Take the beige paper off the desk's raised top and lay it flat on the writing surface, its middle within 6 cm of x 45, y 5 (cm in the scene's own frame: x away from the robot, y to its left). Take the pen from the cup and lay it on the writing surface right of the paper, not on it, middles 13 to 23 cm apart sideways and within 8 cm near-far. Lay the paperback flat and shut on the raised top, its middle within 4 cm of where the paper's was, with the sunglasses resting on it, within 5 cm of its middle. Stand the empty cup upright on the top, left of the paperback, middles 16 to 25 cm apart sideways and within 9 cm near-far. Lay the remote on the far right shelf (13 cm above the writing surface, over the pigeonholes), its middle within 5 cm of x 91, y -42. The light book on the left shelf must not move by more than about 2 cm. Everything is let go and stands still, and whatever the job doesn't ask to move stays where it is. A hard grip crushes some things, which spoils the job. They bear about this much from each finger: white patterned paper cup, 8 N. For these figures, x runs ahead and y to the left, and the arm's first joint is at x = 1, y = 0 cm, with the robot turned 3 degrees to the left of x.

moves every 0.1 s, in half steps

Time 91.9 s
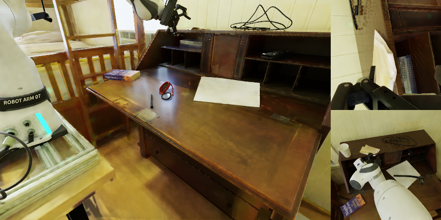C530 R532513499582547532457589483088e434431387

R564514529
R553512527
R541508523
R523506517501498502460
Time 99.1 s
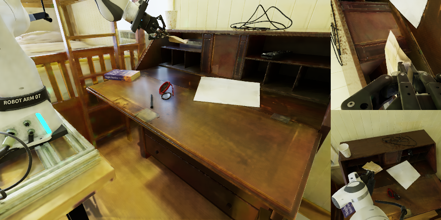C530 R503522479585552502448585500009e414421386

R432514431499520496491
R429518430499520496491
R422524427499520496490
R436518436498516494491
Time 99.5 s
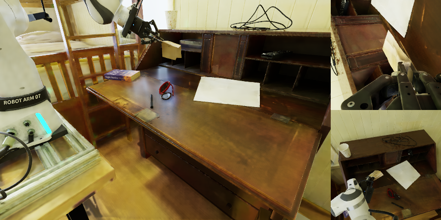C530 R494527473585553496447585504009e410420386

R433518435498516494491
R432520431498518494490
R424526428499518496491
R437516438499516496491
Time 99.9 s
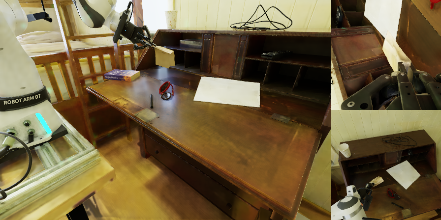C530 R484532467584554491447584507009e407419386

R435516439498516494491
R434518437498516494491
R426524432498518494491
R440518441498514494491
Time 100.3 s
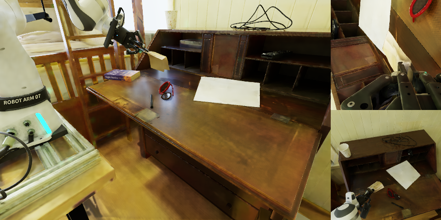C530 R475538462583554485447584510009e405419387

R437518440498514494491
R437522438499514496491
R429526435499516496491
R441520443498514494491
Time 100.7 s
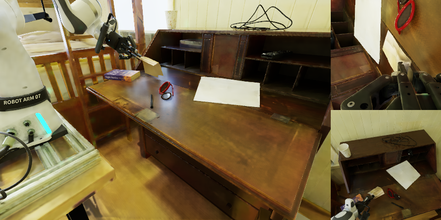C530 R465542456582554481447584513009e403419388

R439522444498514494491
R436528443499516496491
R428536437497518499491
R440530448497514499491
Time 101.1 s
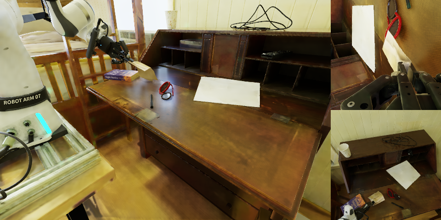C530 R457546451581554477448584516009e402419389

R441536449497514497491
R440542448497514497491
R435548445497516499490
R436564449497514499491
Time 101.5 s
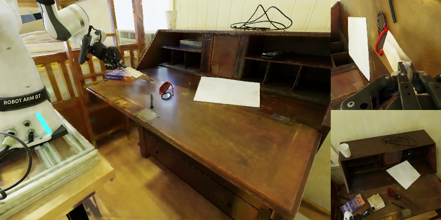C530 R449552446580554473449584519009e405421392

R443574455497512499491
R454572462497508499491
R468574471497506499490
R482566481
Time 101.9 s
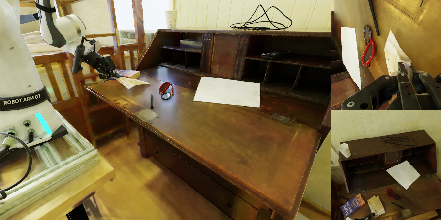C530 R440563440578554469450584520009e414427400

R491556486
R495548491
R496536495
R497526497
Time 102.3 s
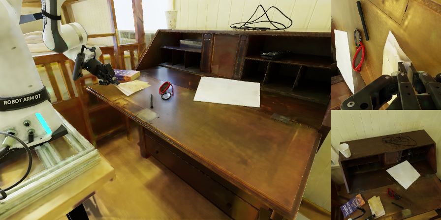C530 R439571439577555468449584521009e420432405

R497520499
R499516498
R501516497
R501516497
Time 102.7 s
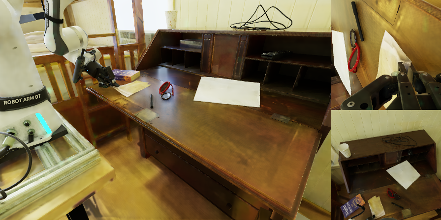C530 R438574439577555468449583521009e422435408

R501514497
R503508497
R503502497
R506498498
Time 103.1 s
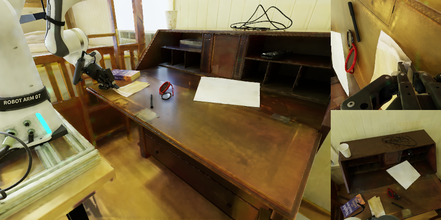C530 R437576439577555468449583521009e423437410

R508496497
R508494497
R507494495
R505496496
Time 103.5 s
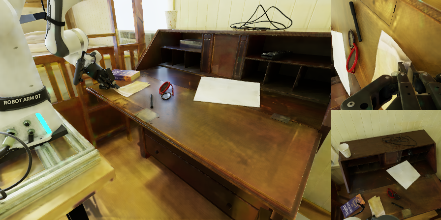C530 R438576439578554468450584521009e423437410

R503498497
hold
hold
hold
hold
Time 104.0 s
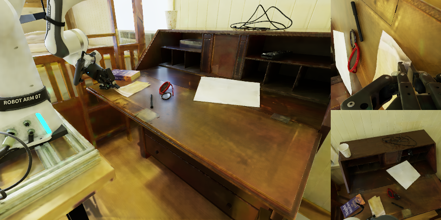C530 R438575439578553468451585520009e423437411

R499496498500500500523
R499494498500500500523
R496488500500500500523
R494482500500500500514
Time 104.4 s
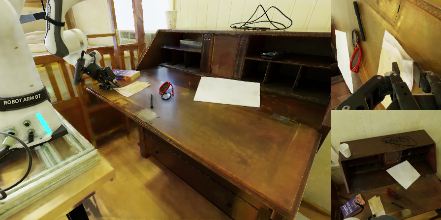C530 R439574439579552468452586520029e423437411

R466482513501500504505
R442480522
R419474530
R408466534
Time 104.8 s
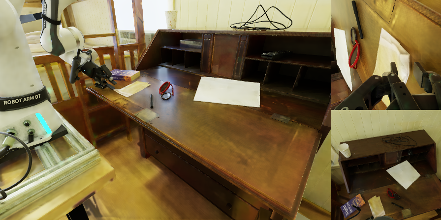C530 R432573442579553469451585520032e420437412

R428470525
R444468540491500488500
R458468554485498476500
R464476554485498476500
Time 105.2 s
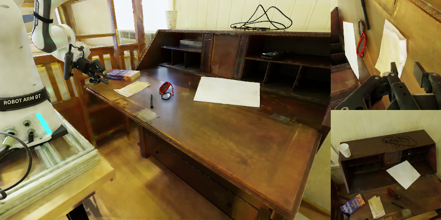C530 R424566449584546472458589517032e415439417

R457484563479498473500
R457486567477498472500
R465488560478498474500
R464486569477496472500
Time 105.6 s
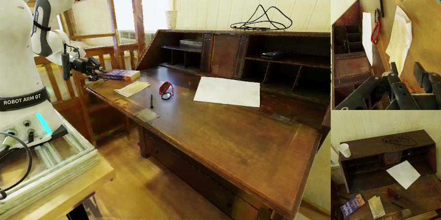C530 R419563458591529472472596509032e408449428

R464482575476494470500
R470484569478496474500
R466486575479496472500
R465484579478494470500
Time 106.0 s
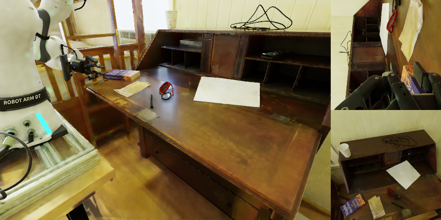C530 R414559468596512475488599500032e399459435

R471488571479494473500
R463500573486492480530
R458510577493490486530
R460512577494488489528
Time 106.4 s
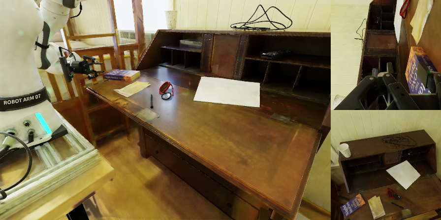C530 R409558479598499482500600497047e390468440

R458524577500486494519
R458536575504484499511
R462542570505484502500
R471538553503488503500
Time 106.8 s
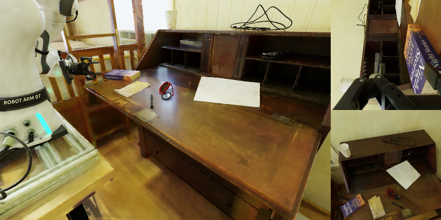C530 R402562490600497492503600502062e384475442

R485546540501492504500
R497550531499496503500
R503554525497496503500
R504552522497498503500
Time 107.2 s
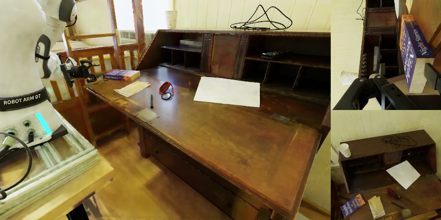C530 R401567493600495496505600504062e381480443

R503546518496498506500
R502540516496498506500
R499536515496498506500
R501532515496498506500
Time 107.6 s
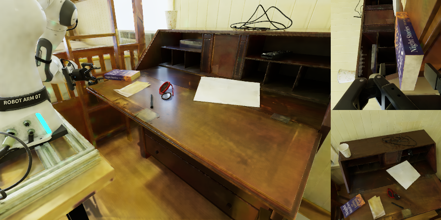C530 R401571495600495497505600504062e381484443

R501532515496498506500
R501530515496500506500
R502526512496500506500
R502522510496500506500
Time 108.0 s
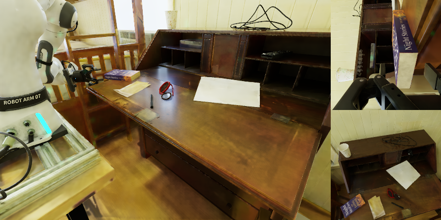C530 R401573496600495498505600505062e380486443

R503518508496500506500
R503514508496500506500
R503514508496500506500
R503514508496500506500
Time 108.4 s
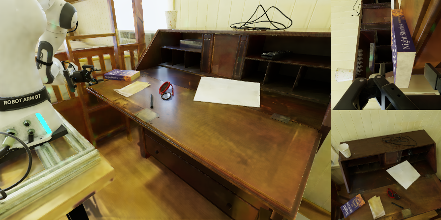C530 R401574496600496498505600505062e380486444

R502510506495500504500
R501506504
hold
hold
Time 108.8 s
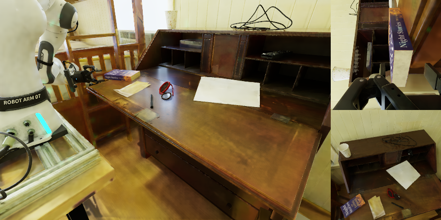C530 R401575497600497498503600503062e380486444

hold
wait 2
R528500496
R557500494
R572500493
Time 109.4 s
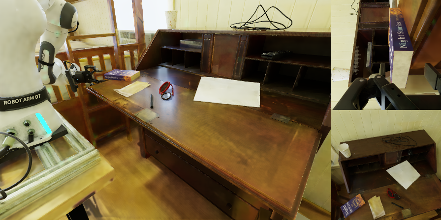C530 R404575497600496498504600502062e381486444

R578498490
R561494492
R542488493
R522484496503496503500
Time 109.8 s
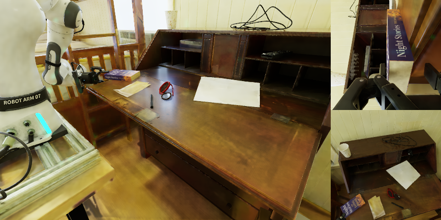C530 R412577496600496496504600501062e385486444

R511484496503494503500
R507484495503494503500
R507486495503494503500
R507486495503496503460
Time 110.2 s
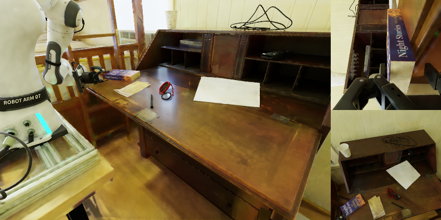C530 R412577497600496496504600501061e385485444

R507486495503496503460
R509488495503496503460
R506492493501496502460
R504498492501498502460
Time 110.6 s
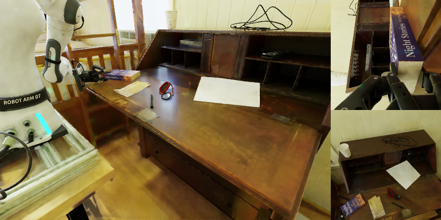C530 R413574497600497498503600503033e386482444

R502504493500500500467
R500506496500500500467
R499506498500502500467
R500504500
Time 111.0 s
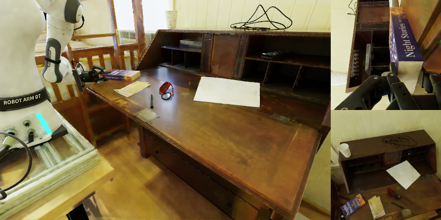C530 R413574496600497499503600503033e387481443

R500504500
R500504500
R500504500
R499496498
R501488497
R501468497
R503450497
R504424494
R504400492
